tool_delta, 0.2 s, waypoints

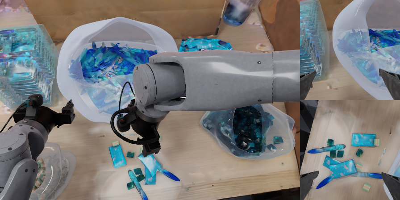R -31 662 230, -22 97 -12, -36 4 93, 82. L -264 640 327, 1 58 81, 100 0 -1, 83. Camera 843, 0 88 47, 100 0 0

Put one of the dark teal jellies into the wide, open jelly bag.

R515503529502501510500
